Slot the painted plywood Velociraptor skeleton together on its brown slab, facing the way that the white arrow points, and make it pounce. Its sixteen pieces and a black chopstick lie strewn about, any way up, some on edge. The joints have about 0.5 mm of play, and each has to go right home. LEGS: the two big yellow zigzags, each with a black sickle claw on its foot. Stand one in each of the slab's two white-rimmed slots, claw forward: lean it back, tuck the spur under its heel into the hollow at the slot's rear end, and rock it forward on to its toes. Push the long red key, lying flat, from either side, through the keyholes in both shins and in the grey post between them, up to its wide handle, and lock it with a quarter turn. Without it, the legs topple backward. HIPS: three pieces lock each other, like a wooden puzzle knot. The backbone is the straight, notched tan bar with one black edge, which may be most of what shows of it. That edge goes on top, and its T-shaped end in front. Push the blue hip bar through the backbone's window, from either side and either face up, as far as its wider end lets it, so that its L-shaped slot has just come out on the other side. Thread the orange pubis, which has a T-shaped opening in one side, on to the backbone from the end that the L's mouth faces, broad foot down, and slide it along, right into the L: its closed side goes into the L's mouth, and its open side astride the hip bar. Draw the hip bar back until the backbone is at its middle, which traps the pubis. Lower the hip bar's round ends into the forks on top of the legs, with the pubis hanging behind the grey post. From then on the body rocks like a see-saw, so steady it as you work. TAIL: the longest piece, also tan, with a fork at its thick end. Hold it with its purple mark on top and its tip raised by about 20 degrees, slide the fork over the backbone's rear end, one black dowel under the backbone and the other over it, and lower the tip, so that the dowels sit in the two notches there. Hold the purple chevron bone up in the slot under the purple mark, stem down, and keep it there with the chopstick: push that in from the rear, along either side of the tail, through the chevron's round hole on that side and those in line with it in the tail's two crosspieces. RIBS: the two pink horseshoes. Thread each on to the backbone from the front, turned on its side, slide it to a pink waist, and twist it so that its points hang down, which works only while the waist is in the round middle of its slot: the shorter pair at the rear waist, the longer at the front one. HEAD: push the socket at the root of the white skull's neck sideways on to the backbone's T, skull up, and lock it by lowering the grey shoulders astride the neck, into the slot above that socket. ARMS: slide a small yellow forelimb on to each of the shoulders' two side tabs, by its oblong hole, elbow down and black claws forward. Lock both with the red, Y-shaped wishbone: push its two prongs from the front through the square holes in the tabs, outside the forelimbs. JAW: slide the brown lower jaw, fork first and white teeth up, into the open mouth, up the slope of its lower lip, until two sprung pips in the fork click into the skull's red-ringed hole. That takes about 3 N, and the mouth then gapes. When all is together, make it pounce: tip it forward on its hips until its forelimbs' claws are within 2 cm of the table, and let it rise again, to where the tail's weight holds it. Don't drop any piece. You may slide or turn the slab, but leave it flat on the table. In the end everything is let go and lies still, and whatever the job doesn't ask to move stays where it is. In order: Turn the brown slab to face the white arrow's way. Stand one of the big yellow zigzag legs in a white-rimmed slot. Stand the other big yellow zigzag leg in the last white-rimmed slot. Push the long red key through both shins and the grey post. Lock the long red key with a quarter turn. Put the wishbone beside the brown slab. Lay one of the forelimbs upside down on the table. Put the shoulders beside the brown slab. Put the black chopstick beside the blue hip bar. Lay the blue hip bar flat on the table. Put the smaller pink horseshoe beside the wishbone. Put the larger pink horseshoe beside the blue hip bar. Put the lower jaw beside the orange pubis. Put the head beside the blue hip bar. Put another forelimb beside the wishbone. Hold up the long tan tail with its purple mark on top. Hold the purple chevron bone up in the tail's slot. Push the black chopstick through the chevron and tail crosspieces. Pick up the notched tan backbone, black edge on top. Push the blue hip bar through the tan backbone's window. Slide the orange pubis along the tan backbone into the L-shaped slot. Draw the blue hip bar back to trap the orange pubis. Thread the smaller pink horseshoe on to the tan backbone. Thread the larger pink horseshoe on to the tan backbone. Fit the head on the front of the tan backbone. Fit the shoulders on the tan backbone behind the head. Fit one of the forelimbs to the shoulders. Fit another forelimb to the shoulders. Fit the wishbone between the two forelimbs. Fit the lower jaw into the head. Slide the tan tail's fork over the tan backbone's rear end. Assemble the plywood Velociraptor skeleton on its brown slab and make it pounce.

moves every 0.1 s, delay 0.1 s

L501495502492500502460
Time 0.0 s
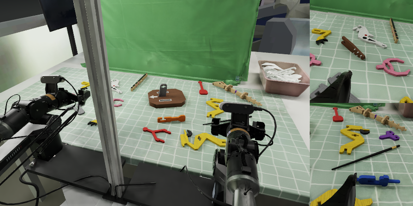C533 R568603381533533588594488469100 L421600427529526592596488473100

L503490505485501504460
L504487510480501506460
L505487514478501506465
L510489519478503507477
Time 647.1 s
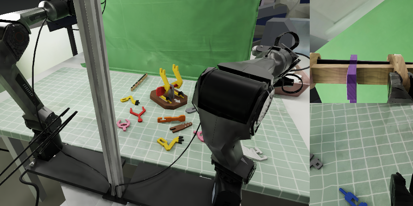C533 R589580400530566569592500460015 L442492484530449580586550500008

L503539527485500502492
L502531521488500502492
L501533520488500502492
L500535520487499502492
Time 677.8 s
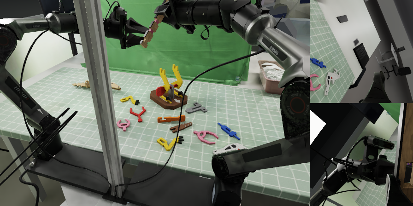C533 R501524408429511570553574542024 L493542423599514494510412453038

R468505477492484508490 L487475489485500487500
R474505481493487506490 L490479490488500490500
R478507481490488508490 L489479481486502492500
R480510481488488509490 L487480472483503494500
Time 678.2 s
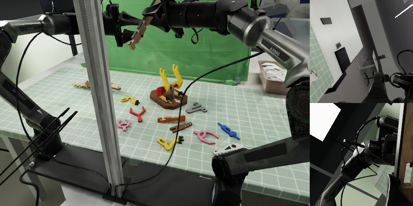C533 R492525401420510559541581543024 L489535420600503494501406465038

R484509485489491508490 L490485475485503495500
R486508484488491508490 L490486473484503496500
R487507485488492508490 L490488474485503497500
R488507484488492509490 L490488473485503497500
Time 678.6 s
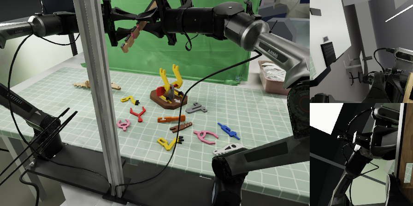C533 R488528397414509550530589535024 L485531412600498493497402480038

R491504488492494506490 L494491480489503497500
R491503486491493507490 L498495489494503498500
R491503484490492508490 L500498496497502499500
R490504482489492508490 L501498497
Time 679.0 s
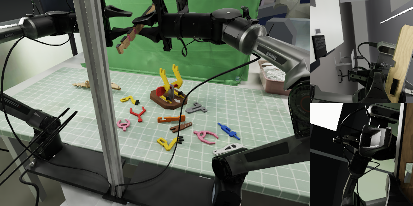C533 R485530395411508545522594526024 L483529407600496492495401490038

R492502484492493506490 L501498498
R493499486494494506490 L501498498
R494498486494494506490 L501498498
R494498485494494506490 L501498498
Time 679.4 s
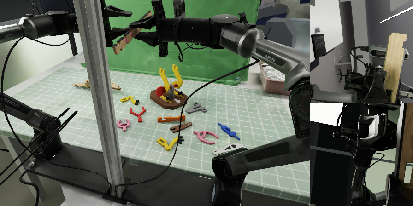C533 R483532392408506540514597518024 L483528407600495492495401491038

R495499485494494506490
R495499485494494506490
R496497486495495505490
R497496488497496504490
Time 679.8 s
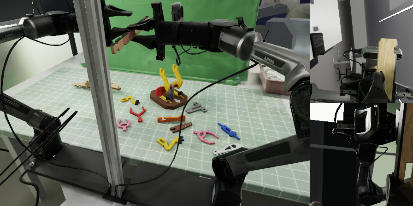C533 R481533389407504536509599511024 L483528406599495491494401491038

R498495490499497503490
R499495492501497502490
R499495492501498501490
R499495492
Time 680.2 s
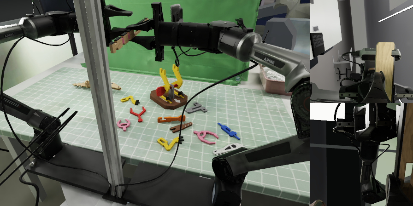C533 R481533388406503534506599508024 L483528406599495491494401491038

R500496494
R500498497
hold
hold
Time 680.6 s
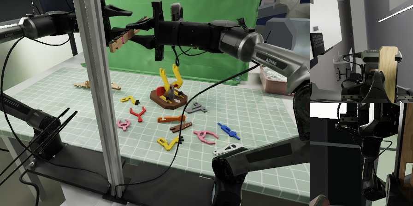C533 R481532387406502533506599509024 L483528406599495491494401491038

hold
L505501501
L510502501500500499500
L514502503
L516502506500499499500
L515502506
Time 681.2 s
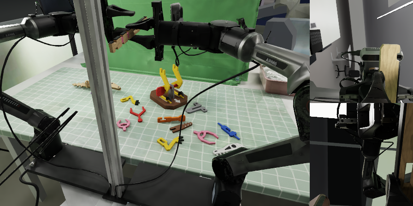C533 R481532387406502533506599509024 L486528405599494488493401492038

L514501505
L512499504
L510498503
L508499503
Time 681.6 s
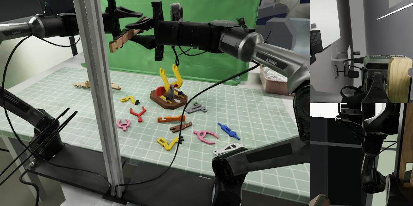C533 R481532387406502533506599509024 L491529406599494488493400493038

L508499503
L509500503
L508499503
L505500503
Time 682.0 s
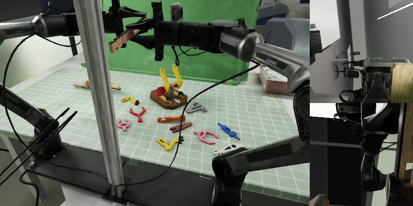C533 R481532387406502533506599509024 L494529406599494488493400493038

L502500503
L501500503
L501500503
L500500503
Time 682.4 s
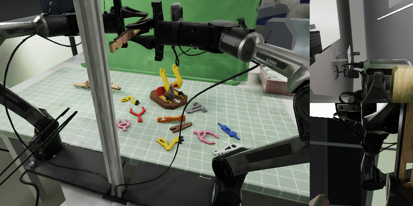C533 R481532387406502533506599509024 L495529406599494489493400493038

L500500502
hold
hold
hold
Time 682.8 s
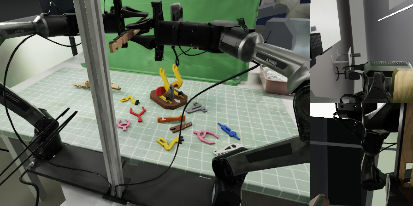C533 R481532387406502533506599509024 L495529406599494490493401492038

hold
hold
L500500500500500499461
L500500500500500499461
L500500500500500500476
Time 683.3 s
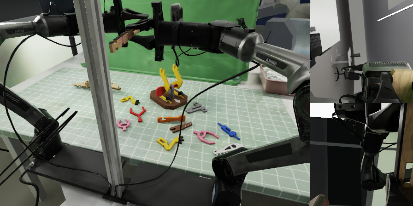C533 R481532387406503533506599509024 L495528406599493490493401492024

L500501500500500500477
L500501500500500500477
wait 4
R500499500500500501514
R500499500500500501513
R500499500500500501512
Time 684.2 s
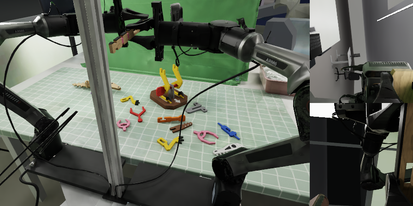C533 R481532387406502533506599509030 L495529406599493490492401491024

hold
hold
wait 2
R507502497
R513503495500500499500
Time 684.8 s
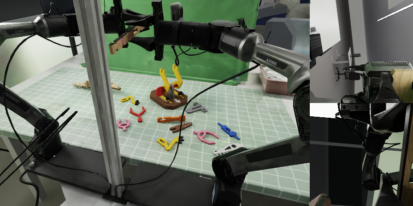C533 R481532386406502533505599510037 L495529406599494490493401491024

R516505494
R511505496
R509505497
R509505498498500498500
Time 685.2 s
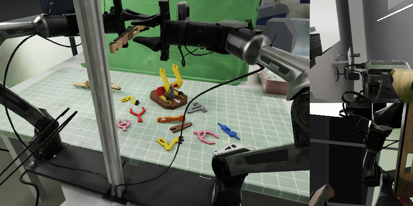C533 R485531384405501533505599511037 L495529406599493490493401492024

R510506499497500498500
R509506498497500498500
R509505498
R509505498
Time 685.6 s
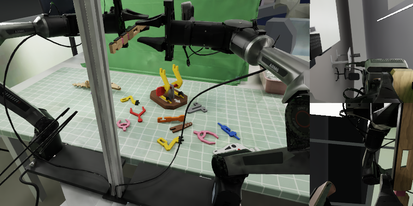C533 R488531383405502532505599510037 L495529406599493490493401492024

R507505499
R504506500
R502506501
R501506502
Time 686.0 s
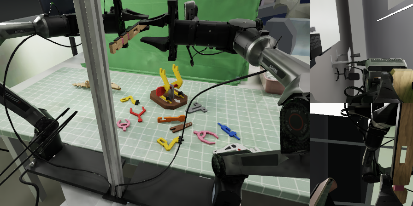C533 R489531383405502532506599511037 L495529406599493490493401492024

R501506502
R501506502
R501505502
R501503501
hold
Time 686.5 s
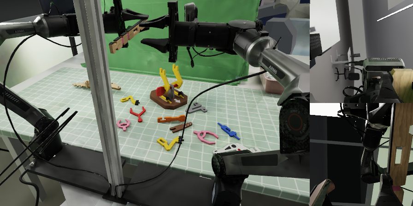C533 R490532383405503532506599509037 L495529406599493490493401492024

hold
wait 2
R510503501499501500500 L505496508492500502490
R518506501497504499500 L511492517484501503490
R515505500497504499500 L509494515485501503490
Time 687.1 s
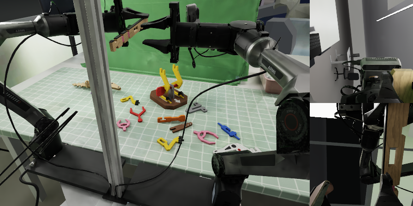C533 R492533384406504534507599508037 L496527407599493490493400495024

R507502498 L505500509491501502490
R502501499 L501503502497501501490
L500502500
hold
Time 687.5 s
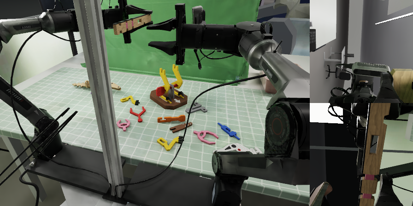C533 R495534383407505536508600505037 L498526410599494491494400506023

L500502500
hold
hold
hold
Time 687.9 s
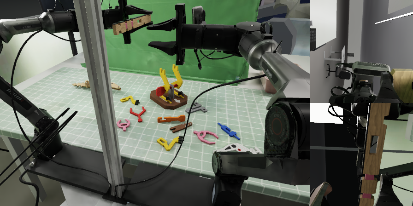C533 R495534383407505536508600505037 L497526410599494490495400506024

R506508511495504499500 L506503505493501502490
R511517522490508499500 L511505511486502503490
R512518523489508499500 L511505511486502503490
R515521526487509499500 L511506512484502503490
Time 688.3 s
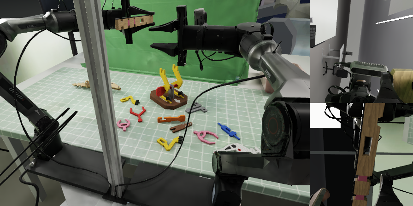C533 R496536385409508540509600501037 L500528412599495489497401515024

R518525531485511499500 L512506512483502503490
R516523528487510499500 L510505510485501502490
R518524528486511499500 L511506511484501503490
R521526530485512499500 L512506513482501503490
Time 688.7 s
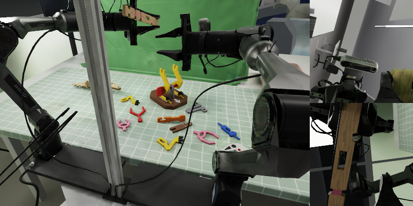C533 R501543392413515547509599486037 L503531416599498488502405532023

R519523526487511499500 L511503511485501502490
R522525526486512500500 L511505512483501502490
R525527527485513500500 L512506512482501502490
R521523523487511500500 L510504510485501502490
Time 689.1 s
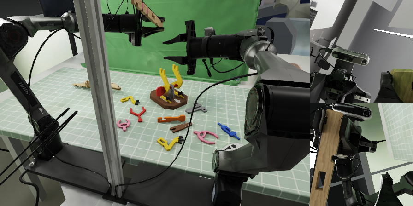C533 R507549399419522554508596472037 L507534420599500488506413548023

R523526522487511500500 L511505511483501502490
R526528522486512500500 L512506513482501502490
R523524519488511501500 L509505510485501502490
R525526519487512501500 L505502506490501501490
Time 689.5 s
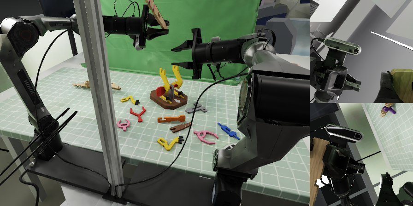C533 R514557405425530559503591458037 L511537424599501487509424564023

R528528519485513501500 L501497501496501499490
R524524516487511501500 L500495499
R527526515487512501500 L500496499
R530529515486514502500 L500496500
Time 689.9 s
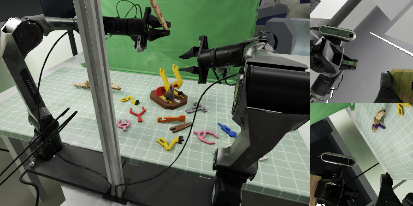C533 R522564409432538563497584445037 L512538425599502486511428568023

R525524512488512501500 L500497500
R527526511487512502500 L500498500
R530529510486513502500
R525525509489511502500
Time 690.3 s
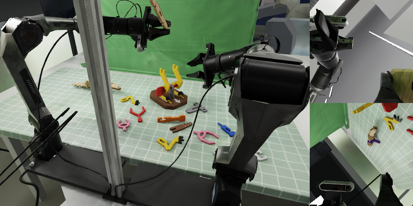C533 R529572412439545565488576436037 L512537425599500486510428569023

R527527507488512502500
R531529506486514502500
R526524505488512502500
R528526503488513502500
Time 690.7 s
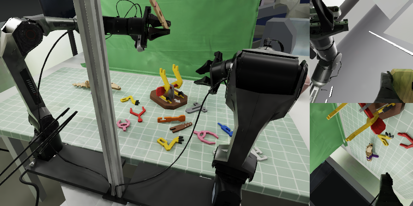C533 R538579413446553566477566429037 L512537425599500486510428568023

R530529502487514503500
R525525502489511502500
R527527500488512502500
R530529498487514503500
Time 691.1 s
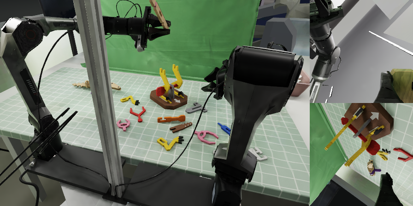C533 R545586413453559566466557425037 L512537425599500486510428568024

R525524498489512503500
R526526496488513503500
R529528494487514503500
R524524495489511503500
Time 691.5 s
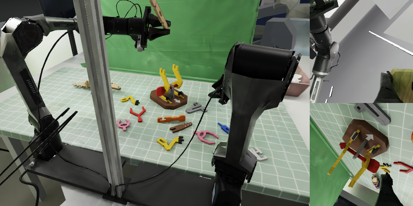C533 R553593412460566564455546424037 L512537425599500486510428568024

R525526492488513504500
R528528490487514504500
R522524492490512503500
R523525489489513503500
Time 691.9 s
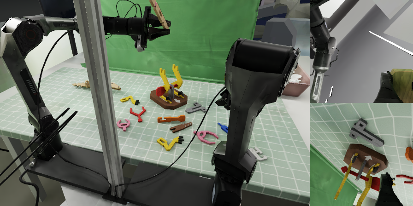C533 R561600409465572560443535426037 L512537425599500486510428568024

R525528486488514504500
R521523489490511503500
R521525486489512504500
R523527483487514505500
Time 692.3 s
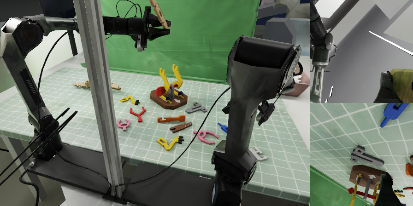C533 R567607405470577557432525431037 L512537425599500486510428568024

R519522486490512504500
R518522485490512504500
R516521485490511504500
R516522484490511504500
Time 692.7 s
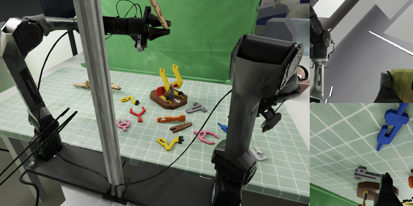C533 R573613400473581552423515438037 L512537425599500486510428568024

R512517488493508503500
R510515490494507502500
R509513491494507502500
R508513490494507502500
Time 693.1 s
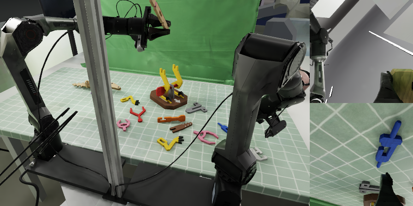C533 R576617397475584549417508444037 L512537425599500486510428568024

R507512491494506502500
R506512492495505502500
R506511492495505502500
R506511492496505502500
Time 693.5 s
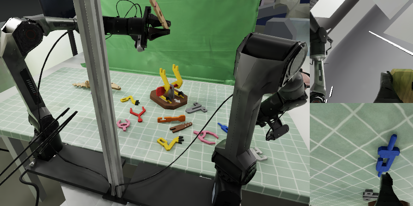C533 R578619394476585546414504449037 L512537425599500486510428568024

R506511493496505502500
R505509495497503501500
R503507497497502501500
R502506498
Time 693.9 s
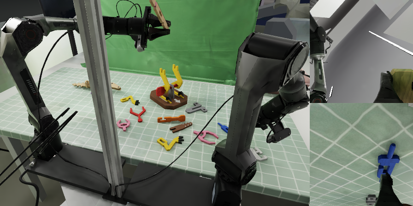C533 R579621393477586545412502452037 L512537425599500486510428568024

R502505498
R502505499
R502504499
R502503499
